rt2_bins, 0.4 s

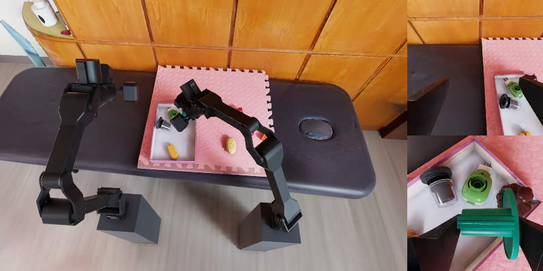R 398 88 102, 34 42 -84, 78 -62 1, 54. L 352 308 314, 78 0 -62, 1 -100 1, 85. Camera -162 -7 926, 49 1 -87, 6 -100 2

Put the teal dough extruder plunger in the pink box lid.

0 126 133 92 128 128 130 133 128 128 128 128 128 128 2
